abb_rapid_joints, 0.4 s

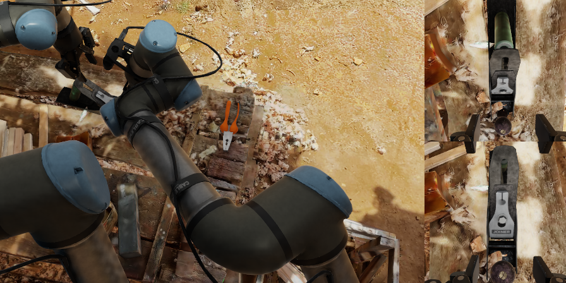R joints -43 -139 -53 -57 105 -34, 657 336 150, 6 44 -89, 99 -12 1, 60. L joints -61 -120 -68 -89 82 -54, 669 446 205, -2 -15 -99, 99 -11 0, 60. Camera 112 -22 1073, 43 9 -90, 20 -98 0
T_ROB_R: MoveAbsJ [-43.2,-139.4,-52.9,-57.3,105.4,-34.1], vmax, fine, tool0;
T_ROB_R: g_MoveTo 60.1;
T_ROB_L: MoveAbsJ [-61.4,-119.7,-67.8,-89.0,82.5,-54.4], vmax, fine, tool0;
T_ROB_L: g_MoveTo 60.2;

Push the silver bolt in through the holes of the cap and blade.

T_ROB_R: MoveAbsJ [-43.2,-139.0,-52.9,-57.3,105.4,-34.2], vmax, fine, tool0;
T_ROB_R: g_MoveTo 59.9;
T_ROB_L: g_MoveTo 59.8;
